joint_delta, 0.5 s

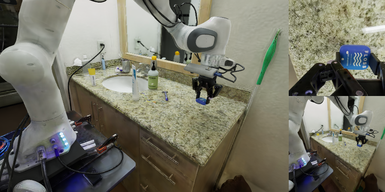R joints -21 29 -14 -100 8 129 -26, 555 -359 68, 0 0 -100, 22 98 0, 52. Camera -82 -566 382, 66 61 -44, 69 -73 1

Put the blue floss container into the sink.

R502494498499497493503460
